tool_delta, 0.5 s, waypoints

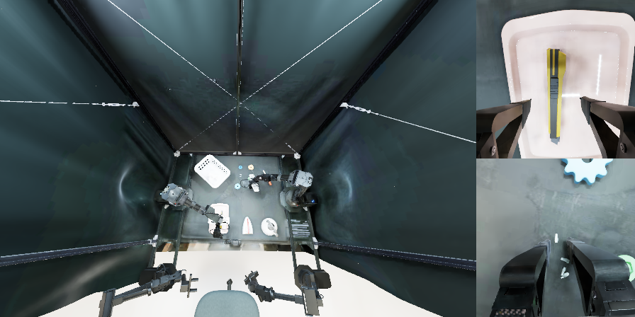R 113 1240 341, -41 91 -10, -25 -1 97, 16. L -116 1220 72, 1 100 -1, -100 1 4, 54. Camera 1259, 1 89 45, 100 -2 0

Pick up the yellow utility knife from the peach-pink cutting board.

R490494512501500501499 L501506530497499498499
